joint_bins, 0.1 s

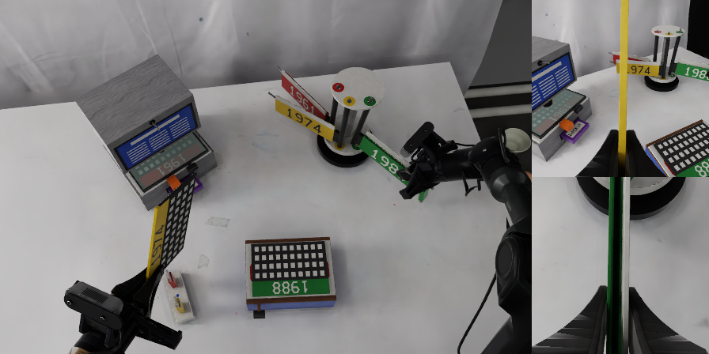R joints -15 114 -74 40 45 -81, 441 -321 85, 41 37 -84, 63 -77 -3, 11. L joints -31 35 -31 4 18 -4, 212 161 300, 82 -48 -29, -51 -86 -3, 4. Camera 3 7 944, 47 -3 -88, -11 -99 -2

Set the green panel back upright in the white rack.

128 128 128 128 128 128 0 128 128 128 128 128 128 0
